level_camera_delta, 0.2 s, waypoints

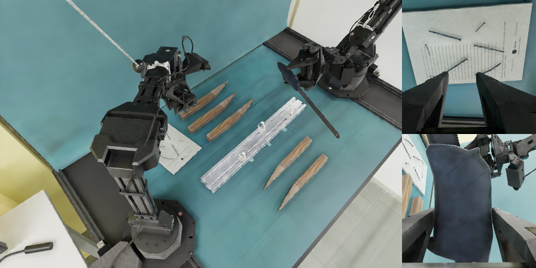R 282 586 625, -90 5 -43, -16 -96 22, 47. L -84 635 527, -1 100 -2, 72 0 -69, 24. Camera 792, 0 83 56, 100 0 0

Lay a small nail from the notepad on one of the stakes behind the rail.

R477511581537516467456 L503539485499549499497
